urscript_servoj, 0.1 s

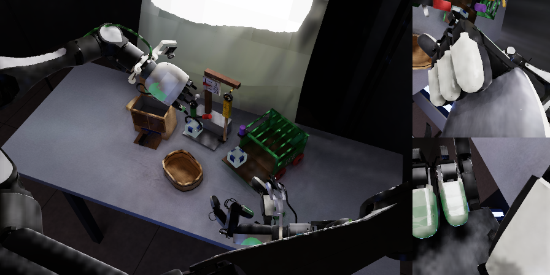R joints -69 -59 66 -68 74 -158, 300 -97 136, 70 69 -18, 72 -69 13, 89, tips 27 131 78, 29 18 88, 26 77 6, 42 73 -5, 58 70 -17. L joints 4 -60 83 117 -67 2, 471 154 179, 9 7 -99, -16 -98 -8, 44, tips 17 -103 74, 21 -38 89, 10 -74 11, 26 -74 1, 43 -74 -10. Camera -126 -221 880, 57 27 -77, 41 -91 0
servoj([-1.1969, -1.0262, 1.1447, -1.1781, 1.2956, -2.7581]) # right
rq_move(15) # right
set_thumb([0.027, 0.131, 0.078]) # right
set_index([0.029, 0.018, 0.088]) # right
set_middle([0.026, 0.077, 0.006]) # right
set_ring([0.042, 0.073, -0.005]) # right
set_little([0.058, 0.070, -0.017]) # right
servoj([0.0686, -1.0480, 1.4532, 2.0386, -1.1764, 0.0297]) # left
rq_move(138) # left
set_thumb([0.017, -0.103, 0.074]) # left
set_index([0.021, -0.038, 0.089]) # left
set_middle([0.010, -0.074, 0.011]) # left
set_ring([0.026, -0.074, 0.001]) # left
set_little([0.043, -0.074, -0.010]) # left

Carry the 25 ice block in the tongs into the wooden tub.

rq_move(0) # right
set_thumb([0.027, 0.130, 0.078]) # right
servoj([0.0852, -1.1356, 1.4605, 2.0401, -1.1102, 0.0109]) # left
rq_move(120) # left
set_thumb([0.018, -0.102, 0.074]) # left
set_index([0.021, -0.039, 0.088]) # left
